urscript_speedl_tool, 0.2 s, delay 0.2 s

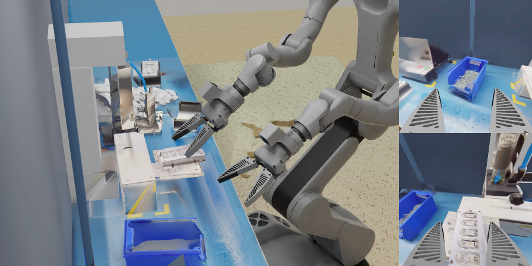R -54 940 1479, -72 62 -32, -38 5 92, 102. L 97 957 1268, -75 46 -48, -53 1 85, 119. Base. Camera 1143, 0 52 86, 100 0 0

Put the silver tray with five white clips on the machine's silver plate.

speedl(in_tool([-0.033, -0.020, -0.077, 0.16, 0.16, -0.11]), a=5) # right
rq_move(35) # right
speedl(in_tool([0.000, 0.000, 0.000, 0.00, 0.00, 0.00]), a=5) # left
rq_move(3) # left
set_base([0.000, 0.000, 0.00])
